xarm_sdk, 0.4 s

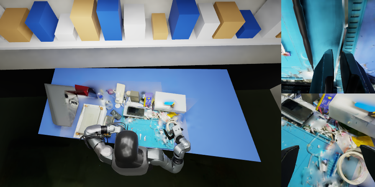R 177 -268 204, 73 37 -57, 41 -91 -5, 82. L 200 87 19, 19 -4 -98, 16 99 -1, 9. Camera 18 -40 1157, 41 -2 -91, -1 -100 2
right.set_servo_cartesian([177.1, -268.3, 204.0, -175.1, -54.9, 20.6])
right.set_gripper_position(850)
left.set_servo_cartesian([200.2, 87.3, 18.9, -179.4, 11.1, 171.0])
left.set_gripper_position(91)

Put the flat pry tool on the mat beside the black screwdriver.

right.set_servo_cartesian([177.0, -268.2, 204.0, -175.2, -54.9, 20.6])
left.set_servo_cartesian([203.8, 84.0, 16.2, -179.4, 10.0, 173.1])
left.set_gripper_position(0)
